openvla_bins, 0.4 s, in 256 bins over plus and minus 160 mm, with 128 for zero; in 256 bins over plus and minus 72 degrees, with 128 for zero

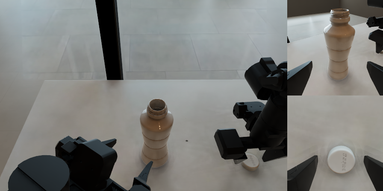R 246 145 527, -1 71 70, 100 -5 7, 65. L -26 108 416, 55 -35 76, 82 40 -41, 79. Camera 491, 0 -72 -70

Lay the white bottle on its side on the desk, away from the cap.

128 121 121 128 128 128 190 132 127 134 128 128 128 236
